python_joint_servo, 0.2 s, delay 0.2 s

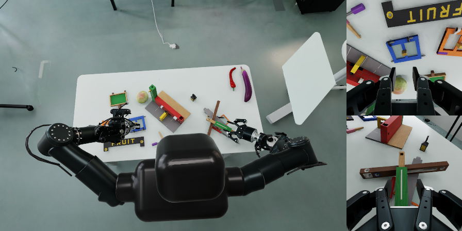R joints 50 -63 -31 76 59 51 -12, 294 -308 88, 51 67 -53, 85 -50 18, 50. L joints -109 47 47 -121 31 -1 34, 322 237 153, 35 -6 -94, 9 100 -3, 32. Camera 9 17 1214, 31 -1 -95, -7 -100 -1
right.servo_j([0.878, -1.098, -0.548, 1.326, 1.021, 0.894, -0.213])
right.gripper.move(0.050)
left.servo_j([-1.907, 0.816, 0.816, -2.113, 0.548, -0.021, 0.600])
left.gripper.move(0.032)

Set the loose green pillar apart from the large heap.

right.servo_j([0.781, -1.072, -0.427, 1.290, 0.995, 0.867, -0.225])
right.gripper.move(0.049)
left.servo_j([-1.987, 0.695, 0.891, -2.081, 0.375, 0.035, 0.586])
